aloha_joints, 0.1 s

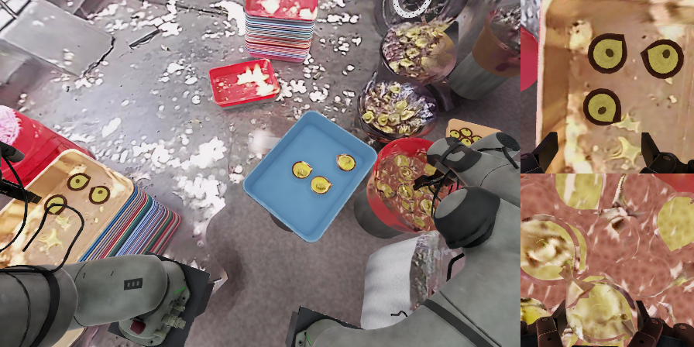R joints -24 62 0 -78 3 136 -47, 638 -545 377, -4 4 -100, 34 -94 -5, 73. L joints 27 -7 48 -145 9 140 72, 116 700 624, 0 0 -100, -9 -100 0, 88. Camera 118 -19 1309, 37 12 -92, 31 -95 0
[0.470, -0.121, 0.843, -2.528, 0.162, 2.452, 1.263, 1.00, -0.419, 1.082, -0.007, -1.354, 0.045, 2.366, -0.823, 0.82]

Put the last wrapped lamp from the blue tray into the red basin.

[0.470, -0.121, 0.843, -2.528, 0.162, 2.452, 1.263, 1.00, -0.415, 1.097, -0.012, -1.343, 0.041, 2.375, -0.820, 0.44]
